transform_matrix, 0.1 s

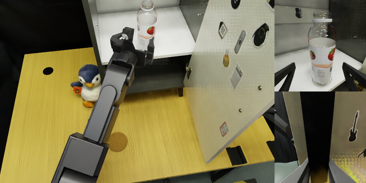R 302 -289 490, 28 96 0, 96 -28 0, 29. L 625 -57 437, 88 -48 1, -48 -88 -1, 90. Camera 105 27 906, 55 -8 -83, -15 -99 0
right matrix: -0.001 0.959 0.284 0.302 -0.001 -0.284 0.959 -0.289 1.000 0.001 0.001 0.490; gripper: 0.029
left matrix: -0.017 -0.475 0.880 0.625 -0.002 -0.880 -0.475 -0.057 1.000 -0.010 0.014 0.437; gripper: 0.090

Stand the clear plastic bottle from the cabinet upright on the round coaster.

right matrix: -0.001 0.959 0.283 0.301 0.000 -0.283 0.959 -0.289 1.000 0.001 0.001 0.491; gripper: 0.025
left matrix: 0.004 -0.481 0.876 0.656 0.017 -0.876 -0.481 -0.081 1.000 0.017 0.005 0.435; gripper: 0.089
